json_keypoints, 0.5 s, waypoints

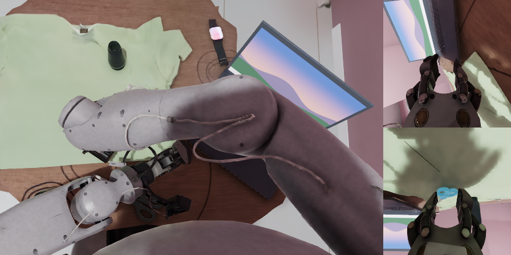R 387 18 29, 30 -28 -91, 69 73 1, 47. L 237 -102 94, 31 -86 -41, -14 38 -91, 33. Camera 177 21 831, 16 -21 -96, -19 -96 18
{"right": {"points": [350.9, 51.7, 138.0, 364.3, -6.0, 28.4, 410.2, 42.7, 28.8]}, "left": {"points": [200.8, 1.2, 143.4, 233.8, -91.8, 70.1, 241.2, -112.3, 118.8]}}

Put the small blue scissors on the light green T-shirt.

{"right": {"points": [352.0, 49.2, 130.4, 379.1, 7.0, 20.8, 395.4, 23.8, 20.8]}, "left": {"points": [201.4, 1.5, 142.8, 233.1, -92.4, 70.3, 240.6, -112.2, 118.0]}}
